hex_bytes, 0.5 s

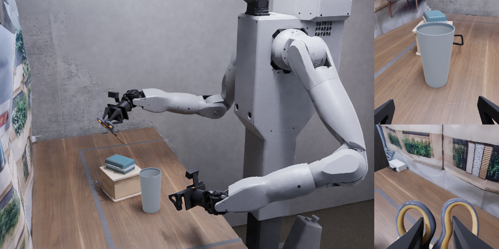R -354 615 1715, -48 27 -83, -86 1 50, 32. L -27 784 1390, -65 22 72, 74 0 67, 89. Base. Head 0 55. Camera 936, 0 34 94, 100 0 0

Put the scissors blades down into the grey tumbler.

A181DE8F2980BF57B6FFF80080080080080080000B800800800800800
